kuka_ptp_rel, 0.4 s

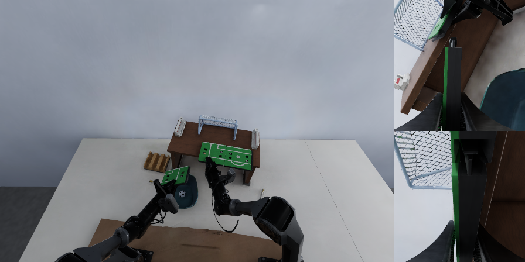R joints 51 110 -48 40 -65 70, 398 3 223, 96 27 -1, -1 0 -100, 14. L joints -15 65 -8 8 -43 54, 279 151 203, 87 -46 -16, -36 -38 -85, 14. Camera -93 33 987, 66 4 -75, 7 -100 1

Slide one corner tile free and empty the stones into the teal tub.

R: GRIP(0.0)
L: PTP_REL {A1 -0.08, A2 -2.86, A3 -0.16, A4 -0.85, A5 7.13, A6 -39.74}
L: GRIP(0.0)
